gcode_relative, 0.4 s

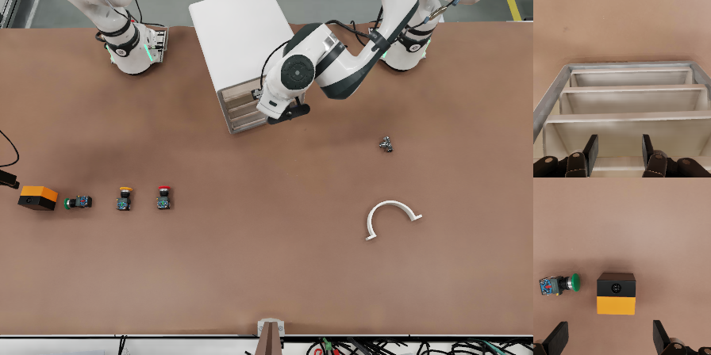R 582 -774 189, -1 0 -100, 1 -100 0, 88. L 288 12 221, -47 -16 -87, 32 -95 0, 50. Camera 877 14 1062, -34 -2 -94, 0 100 -2

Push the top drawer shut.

T1 G91 G1 X-0.1 Y0.0 Z-0.5 A0.0 B0.0 C0.0 S89.2
T2 G91 G1 X0.1 Y0.1 Z0.6
